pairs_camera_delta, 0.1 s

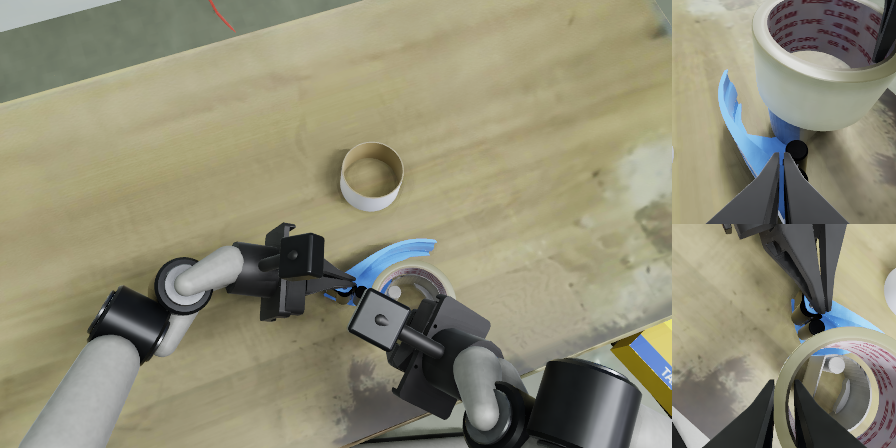R 61 118 614, -46 -7 88, 46 -87 17, 12. L 10 67 677, 90 15 40, -4 96 -28, 3. Camera 726, 4 -32 -95

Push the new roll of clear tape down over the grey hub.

R: position x=+2 y=-2 z=+1 rotation rx=+0.1 ry=+0.1 rz=-0.1 grip=-12 | L: position x=-4 y=+10 z=+8 rotation rx=-1.6 ry=-1.3 rz=+0.4 grip=-1
